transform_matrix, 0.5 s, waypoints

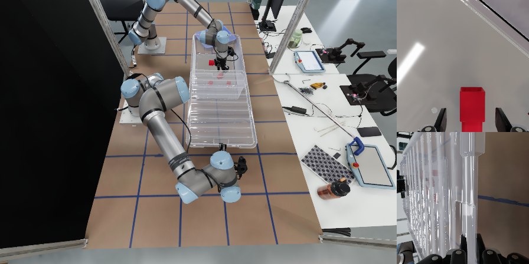R 535 -747 179, 3 87 -49, -2 -49 -87, 13. L 603 -48 55, 10 8 -99, 62 -78 0, 58. Camera 411 -1118 995, 0 49 -87, 100 -1 0
right matrix: 0.999 -0.017 0.032 0.535 -0.036 -0.493 0.869 -0.747 0.000 -0.870 -0.493 0.179; gripper: 0.013
left matrix: 0.777 0.620 0.104 0.603 0.615 -0.784 0.083 -0.048 0.133 0.000 -0.991 0.055; gripper: 0.058

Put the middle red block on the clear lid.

right matrix: 0.999 -0.018 0.031 0.535 -0.036 -0.493 0.869 -0.747 0.000 -0.870 -0.494 0.179; gripper: 0.000
left matrix: 0.777 0.621 0.105 0.609 0.615 -0.784 0.083 -0.048 0.134 0.000 -0.991 0.025
